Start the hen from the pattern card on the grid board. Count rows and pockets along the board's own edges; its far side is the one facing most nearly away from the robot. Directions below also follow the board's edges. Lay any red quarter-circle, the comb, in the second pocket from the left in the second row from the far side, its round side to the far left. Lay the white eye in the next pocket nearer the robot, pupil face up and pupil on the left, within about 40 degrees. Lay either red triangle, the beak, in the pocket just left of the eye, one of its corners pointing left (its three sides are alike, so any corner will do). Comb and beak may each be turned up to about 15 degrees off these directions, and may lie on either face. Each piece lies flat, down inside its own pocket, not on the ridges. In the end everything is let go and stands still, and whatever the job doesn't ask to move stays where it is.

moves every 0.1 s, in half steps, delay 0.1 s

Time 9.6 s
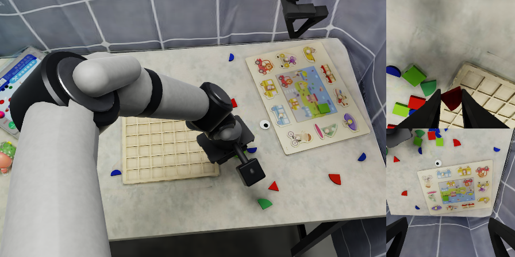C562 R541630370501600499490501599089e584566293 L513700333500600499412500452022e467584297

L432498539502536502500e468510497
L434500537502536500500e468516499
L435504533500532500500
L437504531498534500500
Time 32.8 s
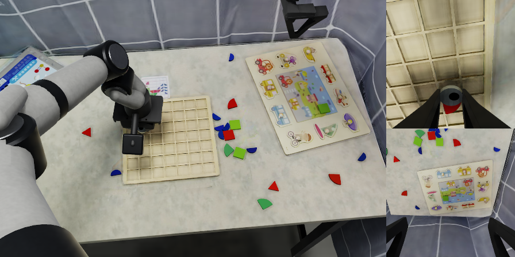C562 R541630370501600500490501599089e584566293 L468705354498600501400498505023e443606294

L507504497
L505502497
L505502497
L505502497
L505502497
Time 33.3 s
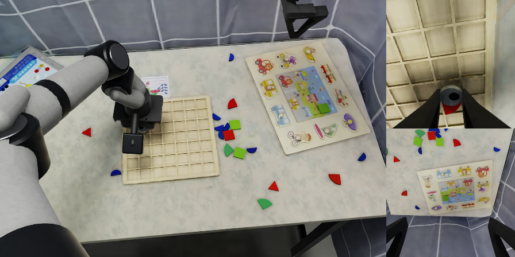C562 R541630370501600500490501599089e584566293 L469705354498600501400498505023e444606294

L503502496
hold
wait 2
L500504502500502500500
L499508504500504500500
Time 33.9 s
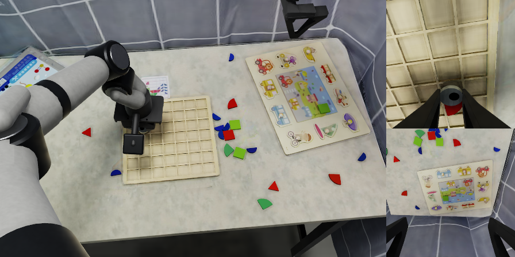C562 R541630370501600500490501599089e584566293 L469706354498600501400498506023e444607295

L501510506500506498500
L503510507500506498500
L501506504
L502502502
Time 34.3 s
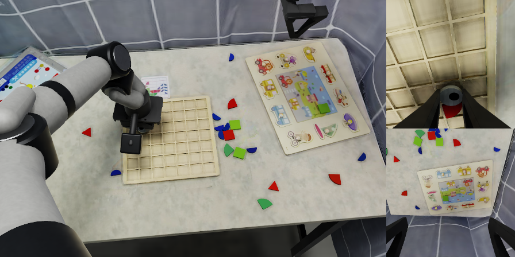C562 R541630370501600500490501599089e584566293 L468708355499600501400499509023e445608295

hold
hold
hold
hold
L502500500500500500514
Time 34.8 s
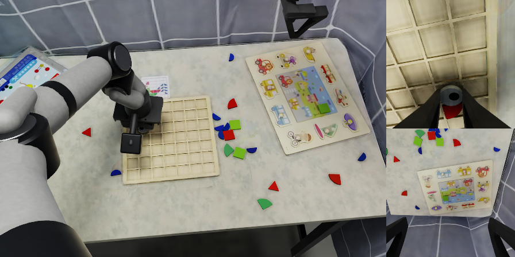C562 R541630370501600500490501599089e584566293 L468708355499600501400499509023e446609296

L502500500500500500508
hold
hold
hold
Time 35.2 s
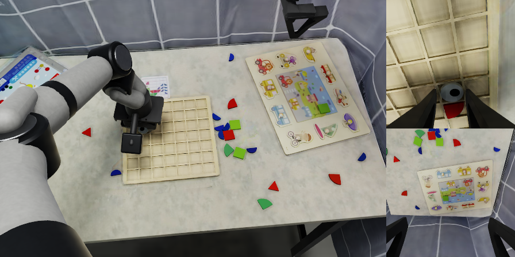C562 R541630370501600500490501599089e584566293 L469708355499600501400499509032e446608296

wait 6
L500492500
L500482500
L494476499500490500500
L486472502500482502500
L465476503501470504500
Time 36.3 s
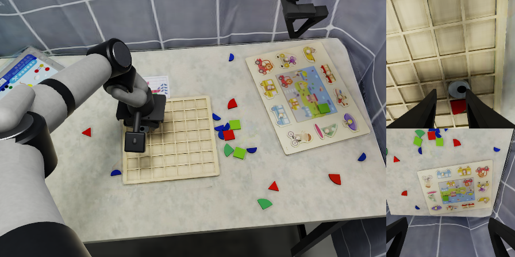C562 R541630370501600500490501599089e584566293 L471705355501600500400501505032e444607295

L456478500501464504500
L450480497500462502500
L448482499502460502500
L448486499501460504500
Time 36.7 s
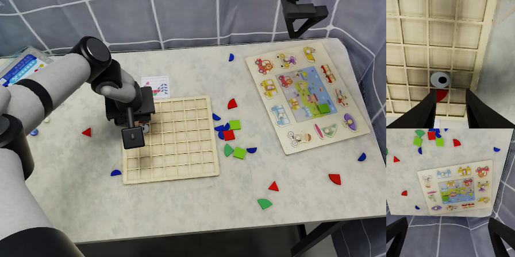C562 R541630370501600500490501599089e584566293 L464701355501600500402501479032e439603292

L450490497499462504500
L450490497500462502500
L450492495500462502500
L448494495500462502500
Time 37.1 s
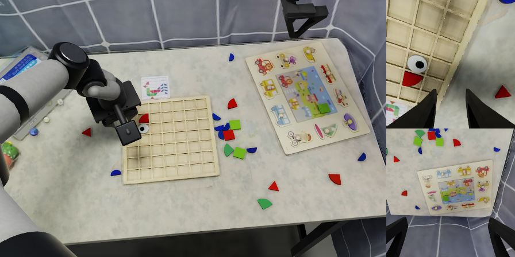C562 R541630370501600500490501599089e584566293 L456700354501600500412501453032e434601288

L450494495500462502500
L452496495500460502500
L452500495499460504500
L452504493497462504500
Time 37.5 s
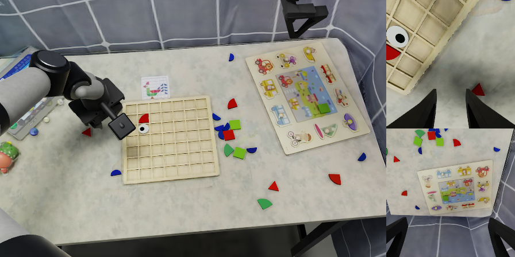C562 R541630370501600500490501599089e584566293 L447699354500600501428501430032e430599284

L459506492498466502500
L471504492498478500500
L477510491498480500500
L481514491498478502500
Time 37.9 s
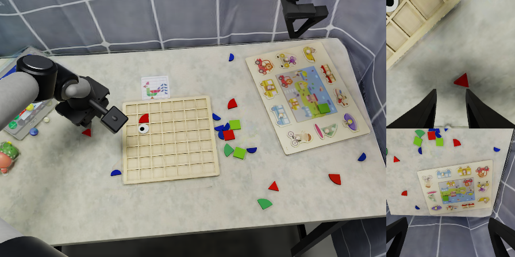C562 R541630370501600500490501599089e584566293 L441699355500600501444501417032e428599282

L481512491498480502500
L487508492498484500500
L489508492498490500500
L491510491498490500500
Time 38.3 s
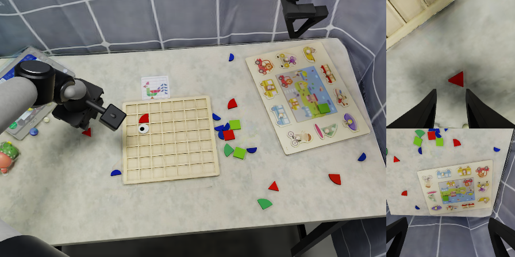C562 R541630370501600500490501599089e584566293 L438701354499600501455500411032e427600282

L493512493498486502500
L493514493498484502500
L497512493498486500500
L499510492498492500500
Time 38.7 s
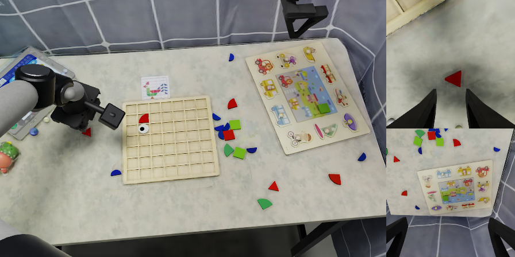C562 R541630370501600500490501599089e584566293 L436703354499600501463500407032e427601282

L501506492
L503502494
L501500496
hold
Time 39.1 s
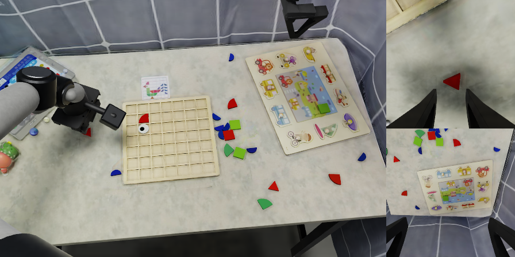C562 R541630370501600500490501599089e584566293 L436703354499600500465500406032e427601281

L501500496
hold
hold
L496500497
hold
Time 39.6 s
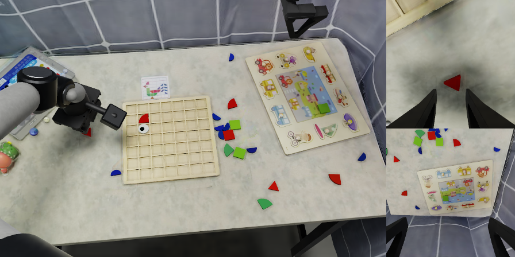C562 R541630370501600500490501599089e584566293 L437703354499600500465500406032e427601281

hold
hold
L494518501500504500500
L489534505500510500500
L490538503500506500500
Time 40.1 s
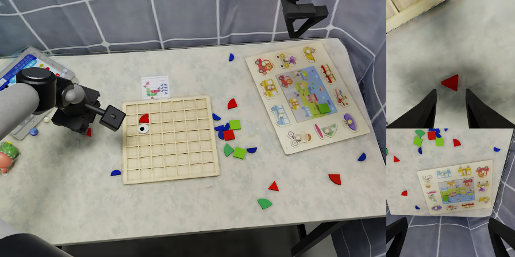C562 R541630370501600500490501599089e584566293 L435705353498600499464499407032e427602282

L507526505
L513514510
L511514508
L506512501500502498495
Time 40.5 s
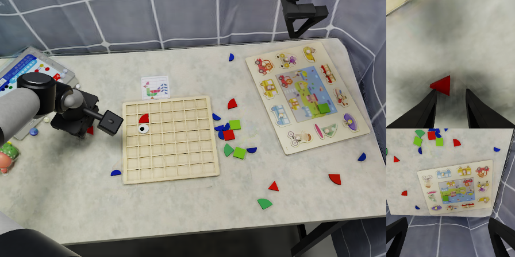C562 R541630370501600500490501599089e584566293 L434709354498600499463498407031e428605283

L506510499500502498495
L504510499500502498492
L504510499500502498492
L504510499500502500492
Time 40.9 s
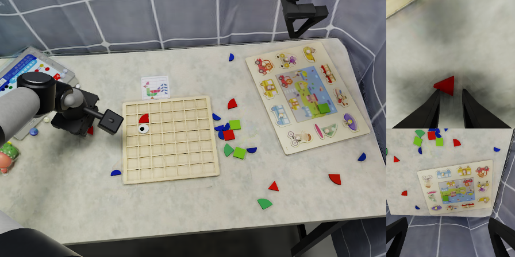C562 R541630370501600500490501599089e584566293 L434709354499600500463499407022e428605283

L503508496500502500492
L501508494500500500493
L501508494498500500494
L501508492498500500495
